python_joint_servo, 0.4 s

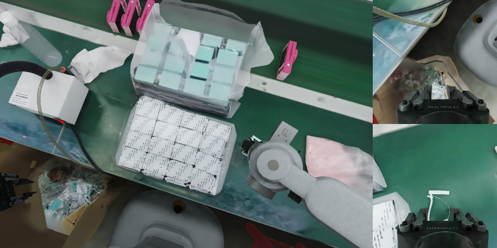R joints -1 47 -71 107 137 0 69, 422 -164 13, 25 -7 -96, -28 -96 -1, 42. L joints 29 25 72 -127 -39 23 12, 109 427 33, 9 -9 -99, -76 -65 -1, 29. Camera 276 2 755, 21 7 -98, 31 -95 -1
right.servo_j([-0.016, 0.815, -1.240, 1.869, 2.399, 0.002, 1.208])
right.gripper.move(0.042)
left.servo_j([0.506, 0.432, 1.265, -2.218, -0.685, 0.401, 0.202])
left.gripper.move(0.029)

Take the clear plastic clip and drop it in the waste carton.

right.servo_j([0.020, 0.819, -1.278, 1.871, 2.418, 0.008, 1.199])
right.gripper.move(0.025)
left.servo_j([0.419, 0.504, 1.194, -2.309, -1.018, 0.310, 0.297])
left.gripper.move(0.030)
